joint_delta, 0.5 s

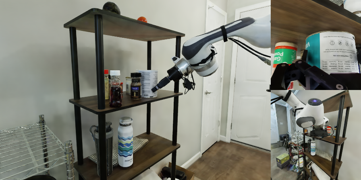R joints 80 -31 -83 -125 20 161 -66, 669 -45 387, 64 45 -62, -58 82 0, 88. Camera 111 557 514, 75 -64 -16, -65 -76 0

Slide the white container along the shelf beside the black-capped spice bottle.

R510532501506503494531499
